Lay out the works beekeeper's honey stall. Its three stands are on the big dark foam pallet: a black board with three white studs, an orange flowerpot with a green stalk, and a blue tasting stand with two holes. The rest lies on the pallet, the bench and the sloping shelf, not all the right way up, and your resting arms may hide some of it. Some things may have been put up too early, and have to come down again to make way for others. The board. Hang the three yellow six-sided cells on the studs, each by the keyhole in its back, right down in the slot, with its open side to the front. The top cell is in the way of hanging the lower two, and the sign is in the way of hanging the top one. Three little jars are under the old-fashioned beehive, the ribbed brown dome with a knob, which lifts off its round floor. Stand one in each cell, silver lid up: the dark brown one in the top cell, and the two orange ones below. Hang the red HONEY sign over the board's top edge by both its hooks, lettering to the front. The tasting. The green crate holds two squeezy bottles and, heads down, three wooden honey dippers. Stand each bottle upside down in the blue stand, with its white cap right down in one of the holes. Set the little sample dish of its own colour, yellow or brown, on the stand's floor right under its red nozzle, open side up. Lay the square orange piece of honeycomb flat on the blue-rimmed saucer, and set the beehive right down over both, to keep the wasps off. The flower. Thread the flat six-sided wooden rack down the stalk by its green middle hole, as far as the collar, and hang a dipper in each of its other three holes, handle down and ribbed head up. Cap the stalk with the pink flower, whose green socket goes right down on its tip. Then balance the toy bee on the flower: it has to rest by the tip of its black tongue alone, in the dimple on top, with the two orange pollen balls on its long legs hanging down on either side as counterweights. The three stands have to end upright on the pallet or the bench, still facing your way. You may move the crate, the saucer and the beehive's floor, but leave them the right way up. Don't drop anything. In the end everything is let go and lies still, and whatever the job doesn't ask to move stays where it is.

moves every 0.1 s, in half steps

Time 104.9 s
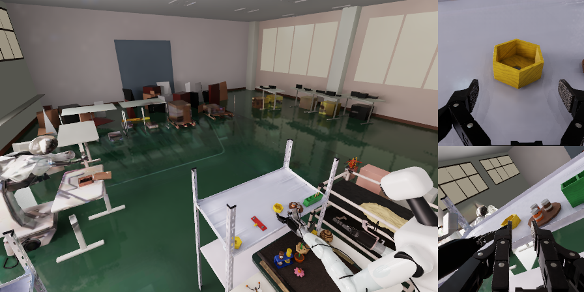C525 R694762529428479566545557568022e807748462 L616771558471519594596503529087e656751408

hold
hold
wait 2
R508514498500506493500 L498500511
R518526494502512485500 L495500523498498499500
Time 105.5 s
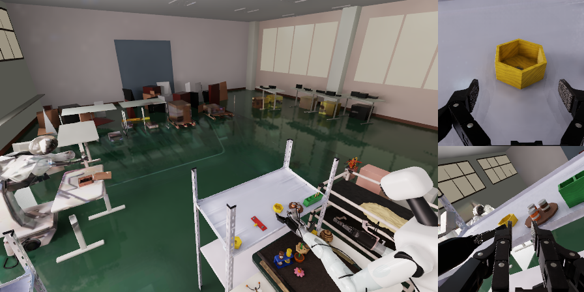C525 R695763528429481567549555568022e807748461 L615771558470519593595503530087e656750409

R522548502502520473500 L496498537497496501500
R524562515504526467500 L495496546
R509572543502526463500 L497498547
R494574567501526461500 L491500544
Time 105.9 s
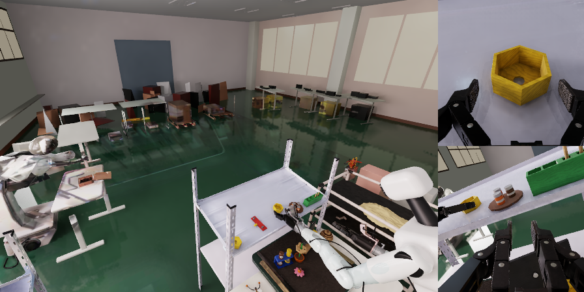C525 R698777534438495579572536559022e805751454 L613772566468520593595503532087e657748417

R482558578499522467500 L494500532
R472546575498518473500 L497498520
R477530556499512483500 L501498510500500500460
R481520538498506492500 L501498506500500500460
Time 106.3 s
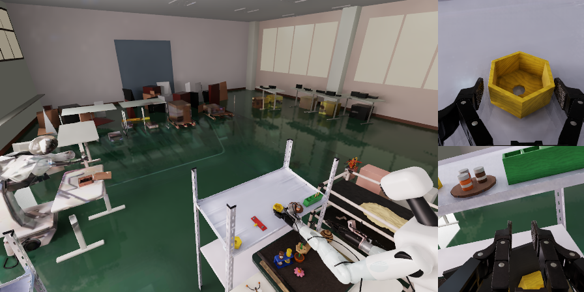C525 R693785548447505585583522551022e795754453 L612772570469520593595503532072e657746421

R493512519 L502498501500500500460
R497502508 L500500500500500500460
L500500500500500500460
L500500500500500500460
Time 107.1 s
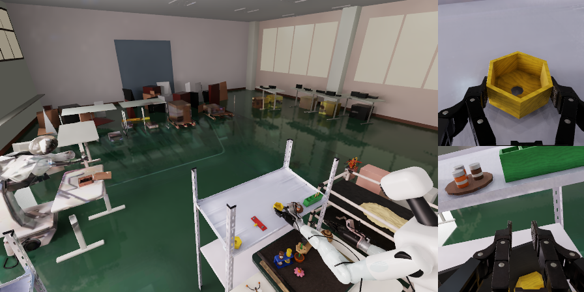C525 R693786549448506585584521550022e794754454 L613769570469520593595503531066e655746421

Re497498520 L509468489495510508490e440478475
L520460487490522515490e398454463
L510468480490526531490
L501480479491524534490
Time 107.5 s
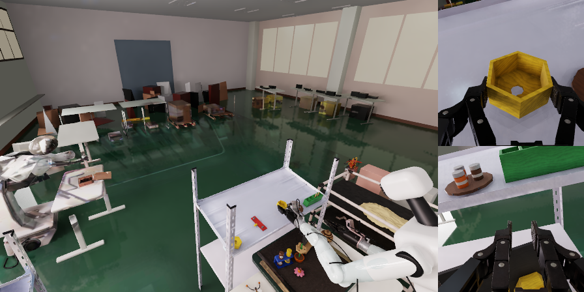C525 R693786549448506585584521550022e794754456 L620765568481523595597515516066e642739415

L515496479489524533490
L516490482491524534490
Re497498520 L532480471492534551490
Re497498520 L550474458491542567490
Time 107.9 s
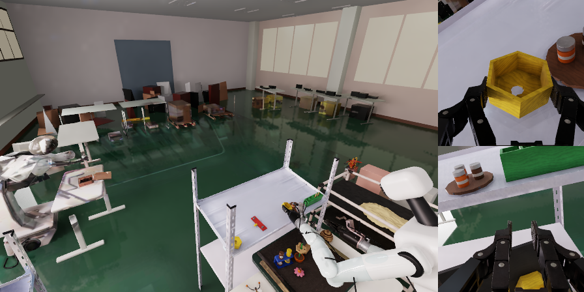C525 R693786549448506585584521550022e794754457 L628765564493526596592539496066e631730412

L544470456496544575490
L535470463500542575490
L529478469503540575490
L530482474504542573490
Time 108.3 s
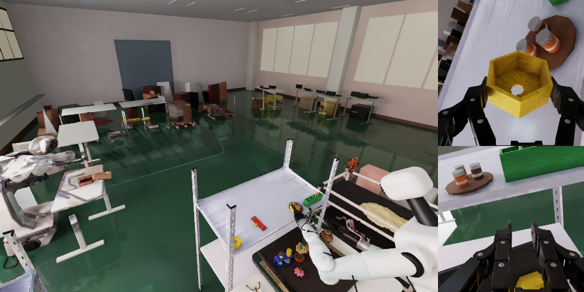C525 R693786549448506585584521550022e794754458 L640762555511529595547583470066e620715407

L535490477507542572490
L535490482511540573490
Re497498517 L551506487512540571490
Re497498517 L564520488513540570490
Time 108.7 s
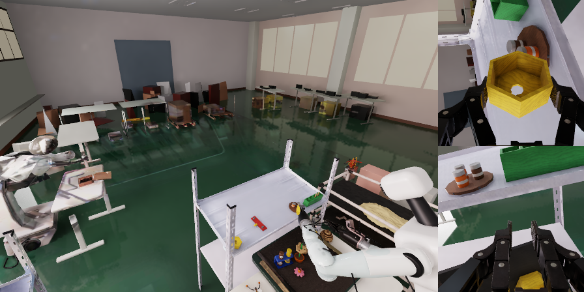C525 R693786549448506585584521550022e793753460 L647763552522531593495595470066e618710407

L589530489517540567490e515532507
L608540489518540565490
L623554492517538560490
L621558498518534554490
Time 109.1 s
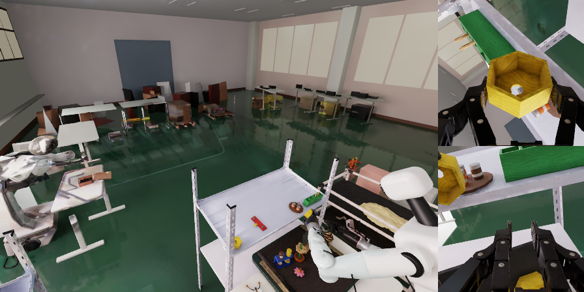C525 R693786549448506585584521550022e793753460 L668771550533532589439579494066e622717410

L602564514516528543490
L586576525511524535490
L557562526509516524490
Re496498514 L542544519504512512490
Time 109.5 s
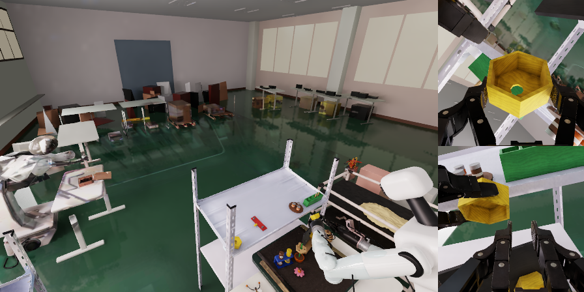C525 R693786549448506585584521550022e793753461 L681782555538533586422562511066e631728416

Re496498514 L521526508500506504490
L510512504
Le507508497
Le505508496
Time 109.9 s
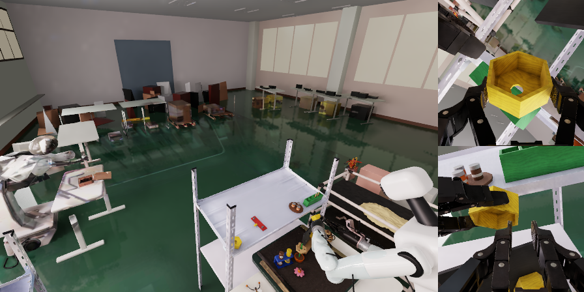C525 R693786549448506585584521550022e793753462 L682784556539534586421561512066e634730417

hold
L504504498
hold
hold
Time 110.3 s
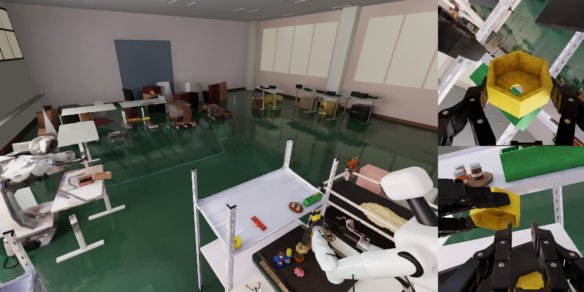C525 R693786549448506585584521550022e793753462 L683785556539534586421560512066e634731417

hold
hold
hold
hold
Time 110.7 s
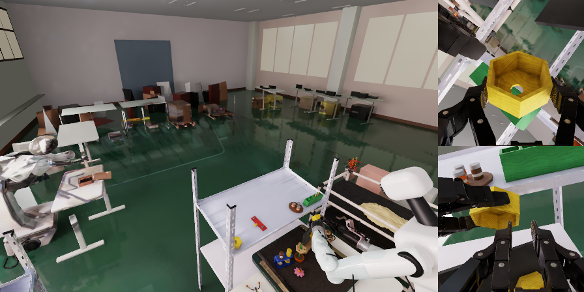C525 R693786549448506585584521550022e792753463 L683784556539534586421561512065e634731417

R492504509
R484508518
R473510528
R469512535
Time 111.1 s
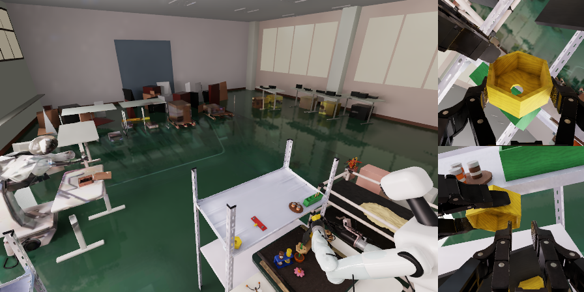C525 R690787553448506585584521550022e790753464 L683784556539534586421561512065e634731417

R472508537
R474506534
R482502524
R489500514
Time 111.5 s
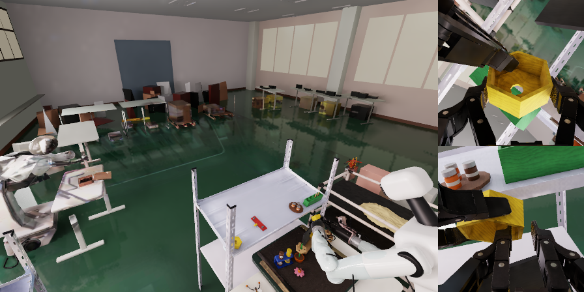C525 R686788559448506585584521550022e784753468 L683784556539534586421561512065e634731417

R495502504500502500479
R497502501500502500479
R498500499499500502487e496498507
Re499496509
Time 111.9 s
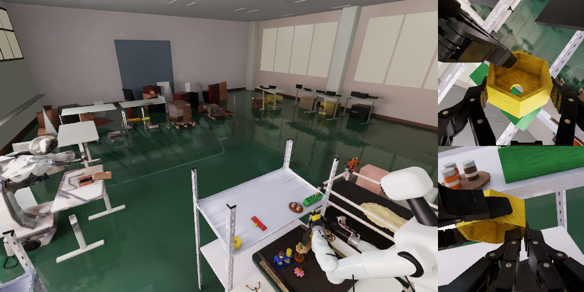C525 R685789560448506585584521550004e783753468 L683784556539534586421561512066e634731417

hold
hold
L498500499500500500515
L498500499500500500515
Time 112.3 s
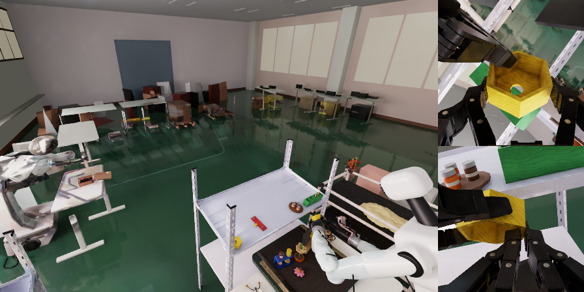C525 R685789560448506585584521549004e783753469 L683784556539534586422561512071e634731417

L500500500500500500513
hold
hold
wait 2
L495496490
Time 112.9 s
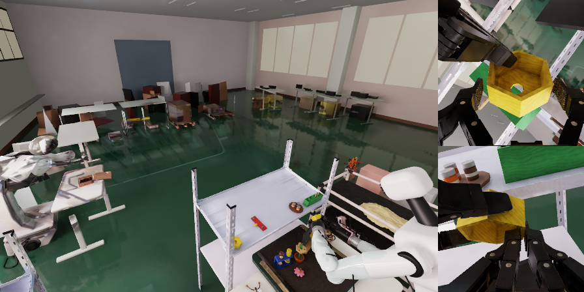C525 R685789560448506585584521550004e783753469 L683784556539533586422561512079e634731416

L490492478
L479486461
L471480449501498498500
L442464450495482474500
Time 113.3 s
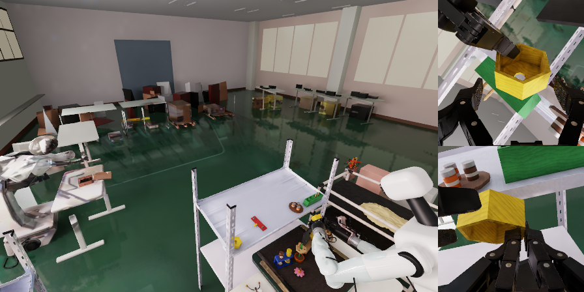C525 R685789560448506585584521550004e784753469 L679780549539532586424564511079e629729409

L417452455489468446500
R517514496496496500497 L392456466488462436500
R535528493489492498497 L380468470486462435500
R557554488482484496497e587466538 L378482469484464438500
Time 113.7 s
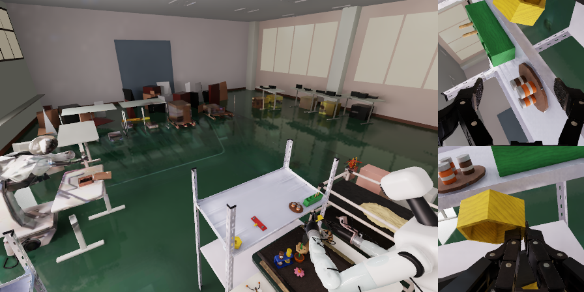C525 R689792559445510583582524552004e790750471 L660770543529524593461592488079e626728396

R564568481476478497497e600452548 L376482468485464444500
R559580478474476493497 L375482467487466449500
R539582472472474492497 L376484465487468452500
R507582466470474491497 L372484463489470458500
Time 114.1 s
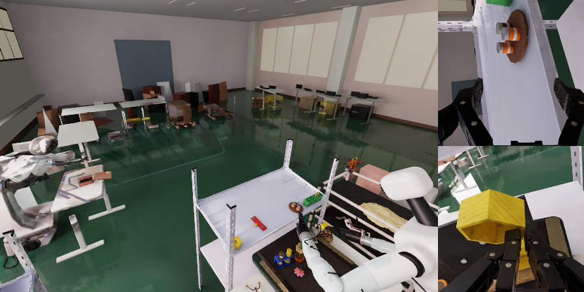C525 R699808553432527569573534559004e805741481 L637767537516524596504597475079e622722388

R492580467471476489497 L370486464490472463500
R462578462470476491497 L373484459491470466500
R446580462472476492497 L373480454490470468500
R425572461474478493497 L378480450490470468500
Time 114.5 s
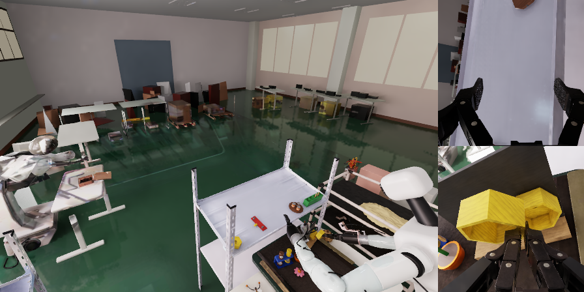C525 R691824546425544550566544561004e802735490 L614765529504529596536589471079e618712382

R415568459476478492497 L372474451490468470500
R413554462481482493497 L371474450492464471505
R420546469486484492497 L371470450494464472505e487440475
R439532474489488495497 L376474449494462472500
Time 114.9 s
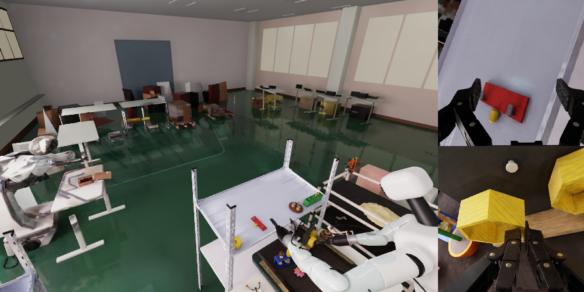C525 R676834540422553534561551561004e788735496 L591764518489538592563574477083e615700377

R458522484495490497497 L372476451494460475500
R482512491 L371474457499456476500
R490502496 L372474460500452474500
L375486462501446472500
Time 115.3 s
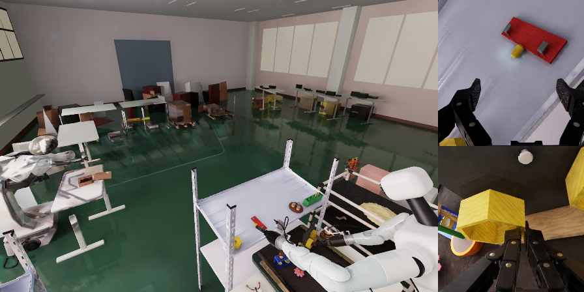C525 R672836538422554531560551562004e783735498 L566765507468546583582557500084e613690378

L376482472504444474500
L398492486509442475500
L407506487510440476500
L449514492510452480500e496502556
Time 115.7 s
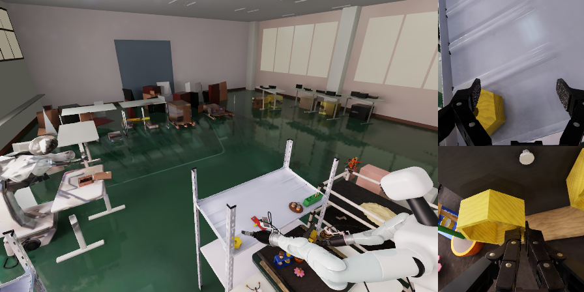C525 R672836538422554531560551562004e782735498 L545764502445550567583540539084e612687386

L478520493507464485500e497502547
L487506499508470491500
L486504500510470487500
L492516490510470487500
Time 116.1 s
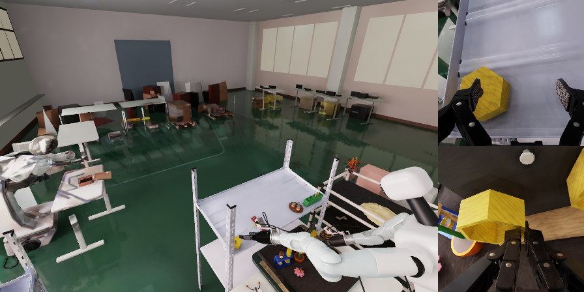C525 R672836538422554531560551562004e782735498 L540766499434552555574529561084e612689394

L491508492512468489500
L495510492511468490500
L499510494512466489500
L504506490514466490500
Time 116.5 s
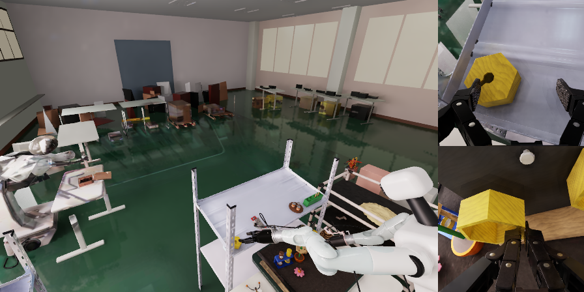C525 R672836538422554531560551562004e782735498 L537768496427553544560519577084e612691401

L507502485515466491500
L511502483517466492500
L512504484518466490500
L508506484522456488500
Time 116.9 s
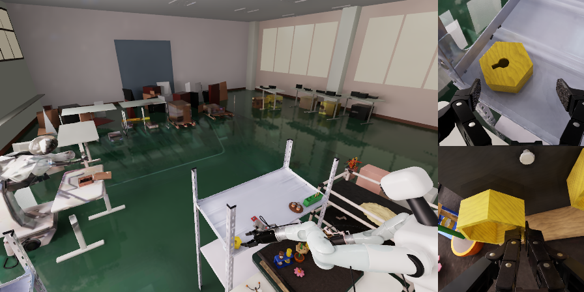C525 R672836538422554531560551562004e782735498 L537768490420553528534502594084e615695411

L500504481529444487500
L498504499524454491500
L499510513516470493500
L502506513509486496500
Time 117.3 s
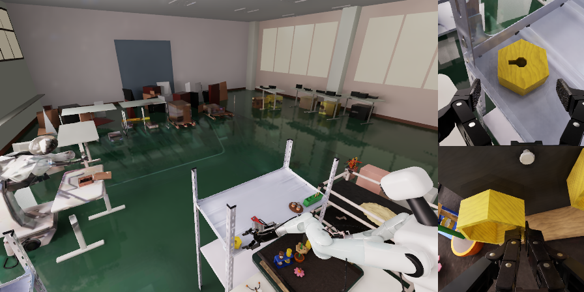C525 R672836538422554531560551562004e782735498 L535768488418555513506486599084e620697423

L504502509
L502500504
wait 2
R499500502498502499497
R498500503498504499497
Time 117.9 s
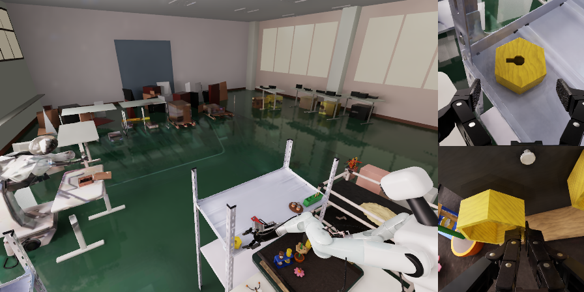C525 R671836538422554531560551562004e782735498 L536769489418555512505485599084e620698424

R495498508
R495502508
R494500506
hold
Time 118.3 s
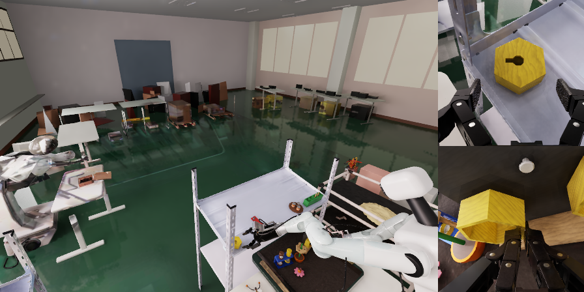C525 R670836540422554532561551560004e781735498 L536769489418555513505485599084e620698425

hold
hold
hold
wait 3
R499502502
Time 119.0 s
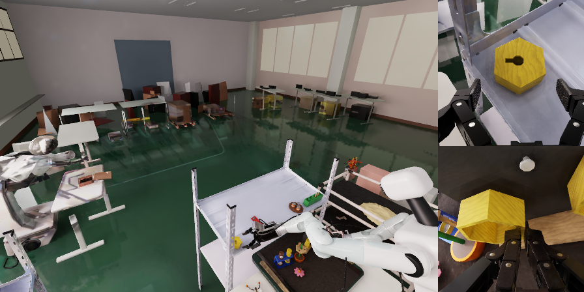C525 R670836540423555532561551560004e781735498 L536769489418555513505485599084e620698425

R498502503
R495502504
R493500503
R493500503
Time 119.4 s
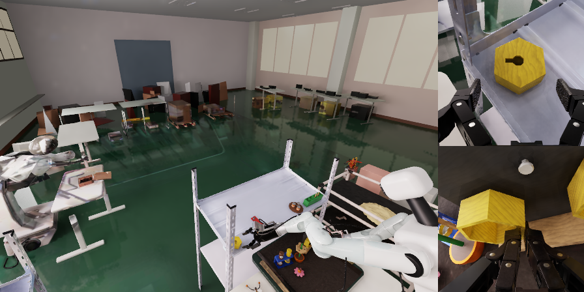C525 R670836540423555532561551560004e780735498 L536769489418555513505485599084e620698425

R493500503
R493500507
R490500508
R494502506
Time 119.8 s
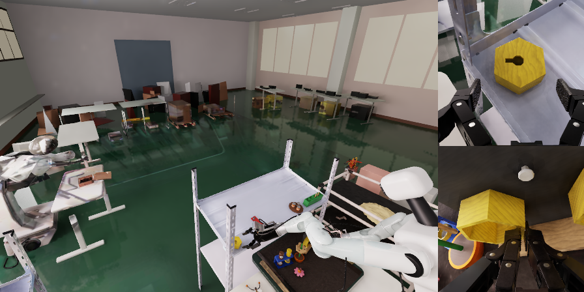C525 R669836542423555532561551560004e778735498 L536769489418555513505485599084e620698425

R497504501
R498508499
R500512500
R500514500
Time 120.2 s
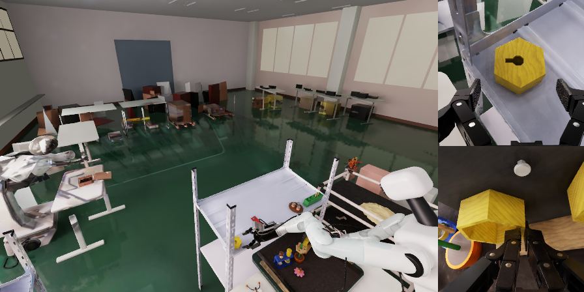C525 R668838542423555532561551560004e776735497 L536769489418555513505485599084e620698425

R500510500
R500508500
R498504499
hold
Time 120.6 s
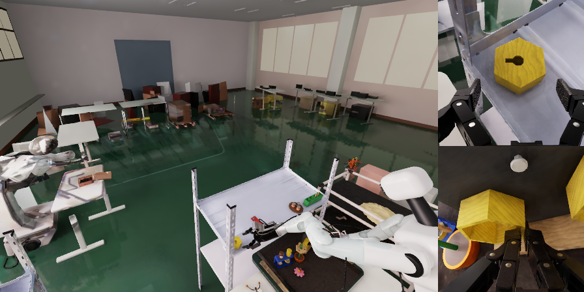C525 R668839542422554532561551560004e774736497 L536769489418555513505485599084e620698425

R501504498
R501504498
R501504498
R501504498
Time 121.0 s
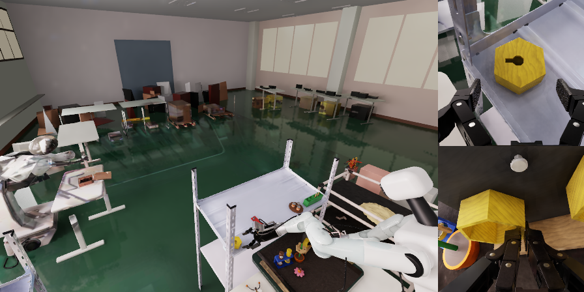C525 R668839542422554532561551560004e774736497 L536769489418555513505485599084e620698425

R501504498
R502504497
R502504497
R502504497
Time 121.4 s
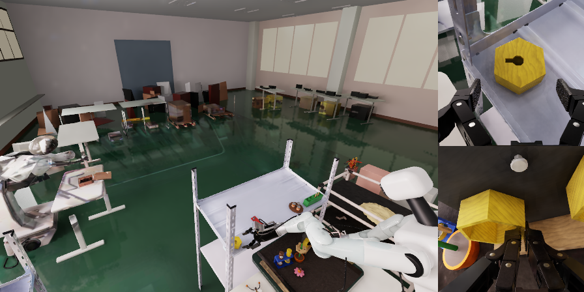C525 R668839542422554532561551561004e774736496 L536769489418555513505485599084e620698425

R502502497
R502502497
hold
hold
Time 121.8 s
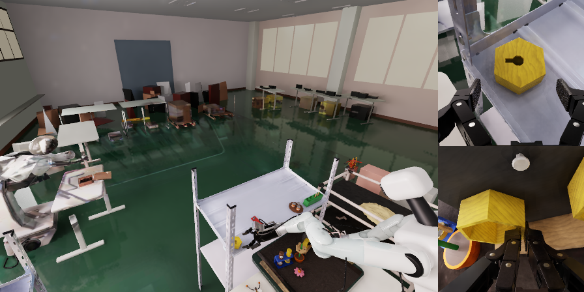C525 R668839542422554532561551560004e774736497 L536769489418555513505485599084e620698425

hold
R502502501498500499515 L492506502
R502502501498500499515 L483510504
R501500503500500500512 L474518507
R497492505 L469522512497500501500
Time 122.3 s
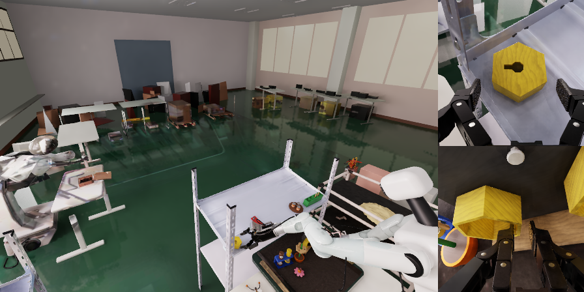C525 R669840541423555532561551560017e774736497 L531770490417555512505485599084e621699426

R504494493 L470524510
R512496484 L476524509
R531502472 L483520504
R544500464 L490514501
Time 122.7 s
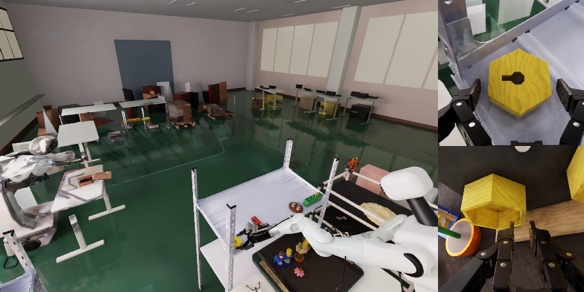C525 R671839538422554532561551561017e779737496 L526773491417555512505486599084e623701429

R546482460521484497500 L496508502500500500460
R542460467542466493500 L500506500500500500460
R534442476554458493500 L502504501500500500460
R532438480561454493500 L502502501500500500460
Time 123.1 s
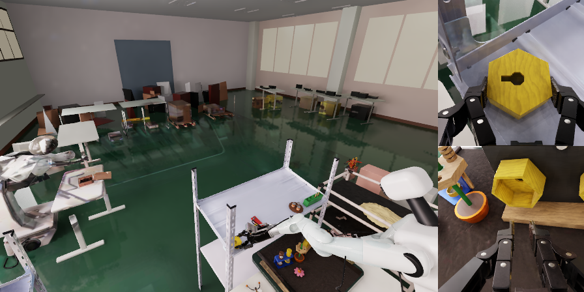C525 R680832530418549528543524587017e794734495 L526774491417555512505486599066e624701429

R529440476563456494500e559484492 L502502501500500500460
R530442474565456493500e557486488 L502504501500500500460
R529440473567458495500 L503498499
R527436479568460497500 L503494499
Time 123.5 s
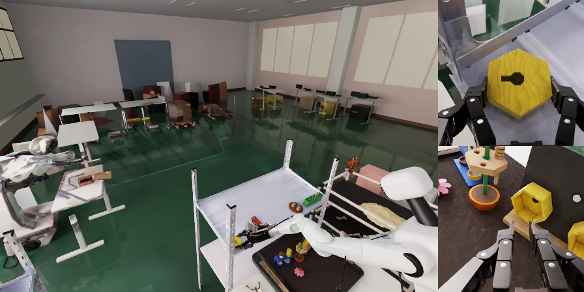C525 R686820524412541523513476596017e805731494 L526774491417555512505486599066e624701429

R527438475567462499505 L502484497
R527440475568462497505 L499474494
R527440475569464498500 L518456486504500493490
R527436475570466501500 L540446478508502484490
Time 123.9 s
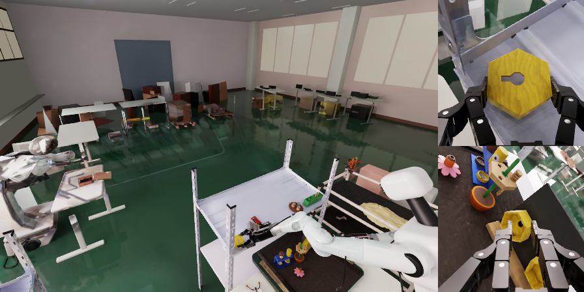C525 R691810521407534517491436576021e811727493 L530771491419557512505485599065e622698427

R527444475564472502500 L566452470514502473490
R524450480560476502500 L582468464519500465490
R517464484542482500500 L590482476520500461490
R512474491528488501500 L584484486517500461490
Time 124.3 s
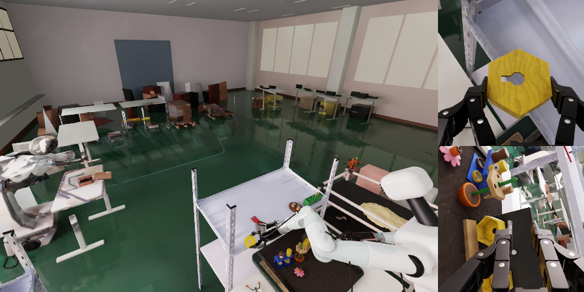C525 R696800517404526513480410538021e817725491 L550768486438576522501473596065e614688411

R505486496513494501500e509502489 L586488502517498461490
R503496499e506506490 L590490507517498461490
L600496510515498460490
L606500507514498459490
